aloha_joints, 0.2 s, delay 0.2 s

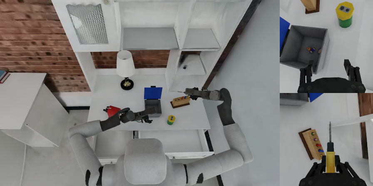R joints 87 73 -71 -87 15 11 64, 540 -365 263, 60 32 -74, 80 -13 59, 20. L joints -72 36 80 -110 -57 50 -6, 426 -72 128, 36 -61 -71, -93 -24 -27, 67. Camera -96 25 1195, 57 -2 -82, -2 -100 1
[-1.249, 0.625, 1.395, -1.928, -0.994, 0.869, -0.096, 0.92, 1.527, 1.281, -1.245, -1.511, 0.266, 0.195, 1.111, 0.27]

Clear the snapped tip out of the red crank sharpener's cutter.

[-1.365, 0.811, 1.478, -2.029, -0.855, 0.845, -0.262, 0.93, 1.527, 1.281, -1.245, -1.511, 0.266, 0.195, 1.111, 0.00]
